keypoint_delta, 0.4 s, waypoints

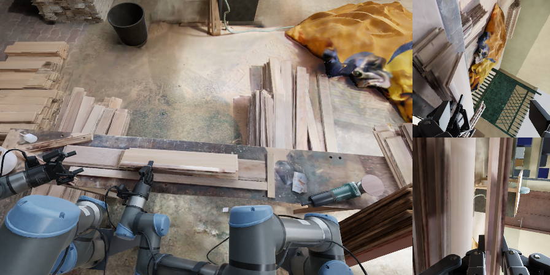R -261 915 243, 13 30 95, -6 -95 31, 16. L -526 799 227, 78 36 51, 3 -84 54, 87. Camera 1013, 0 92 38, 100 0 0

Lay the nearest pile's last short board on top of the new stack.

R502511505499498498501530490 L500501500499496503500503497
